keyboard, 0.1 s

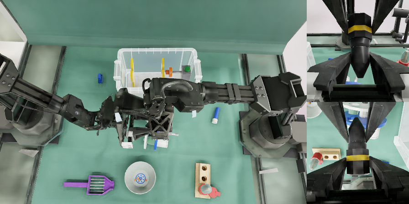R 39 667 226, 10 100 0, 5 0 100, 36. L 9 702 227, 100 -2 -4, -4 0 -100, 26. Camera 924, 1 92 40, 100 -1 0

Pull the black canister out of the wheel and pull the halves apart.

R> d6 r5 x36 L> x26
